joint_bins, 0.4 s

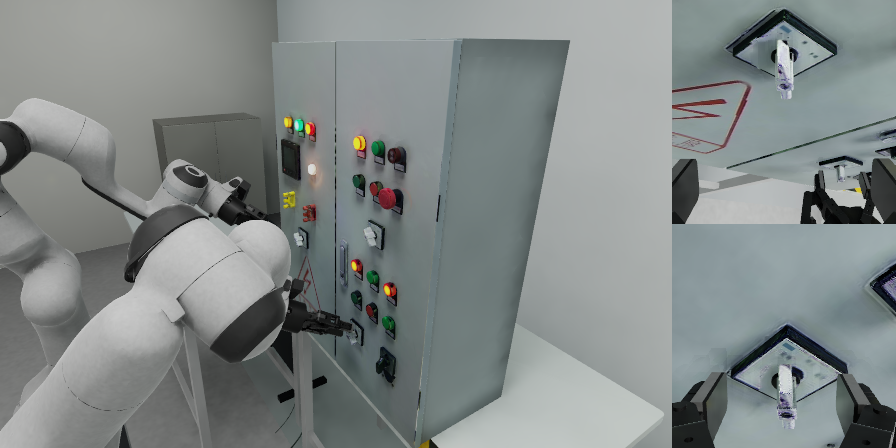R joints 138 -40 -104 -137 -124 98 40, 582 -75 188, 84 -38 -38, -3 -73 68, 56. L joints -3 -22 7 -147 -76 144 1, 523 204 344, 62 -56 -56, 0 -71 71, 85. Camera 106 -818 835, 48 79 -38, 85 -52 0

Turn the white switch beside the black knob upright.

130 127 124 129 128 129 125 168 128 128 128 128 128 128 128 255
